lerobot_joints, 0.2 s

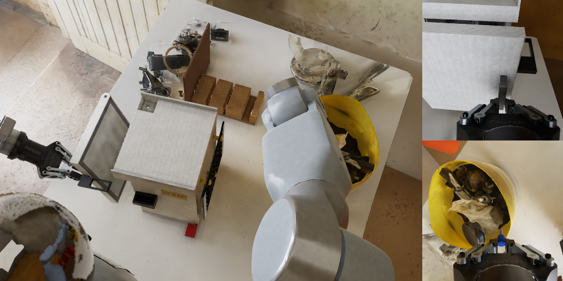R joints -87 -76 47 102 -59 32 11, 554 -160 240, 39 5 -92, -72 64 -27, 13. L joints -16 17 72 -118 -53 -7 54, 277 230 131, 20 -82 -53, -97 -25 2, 12. Camera 43 -229 1156, 40 22 -89, 47 -88 0
{"right_j1.pos": -87.2, "right_j2.pos": -76.1, "right_j3.pos": 47.0, "right_j4.pos": 101.6, "right_j5.pos": -58.6, "right_j6.pos": 31.7, "right_j7.pos": 11.4, "right_grip.pos": 13, "left_j1.pos": -16.5, "left_j2.pos": 16.6, "left_j3.pos": 71.5, "left_j4.pos": -118.0, "left_j5.pos": -53.3, "left_j6.pos": -7.2, "left_j7.pos": 53.9, "left_grip.pos": 12}

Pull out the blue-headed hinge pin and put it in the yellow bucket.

{"right_j1.pos": -88.3, "right_j2.pos": -76.5, "right_j3.pos": 45.5, "right_j4.pos": 102.2, "right_j5.pos": -58.1, "right_j6.pos": 31.3, "right_j7.pos": 8.1, "right_grip.pos": 0, "left_j1.pos": -14.8, "left_j2.pos": 17.1, "left_j3.pos": 69.7, "left_j4.pos": -117.5, "left_j5.pos": -53.8, "left_j6.pos": -8.6, "left_j7.pos": 54.3, "left_grip.pos": 0}
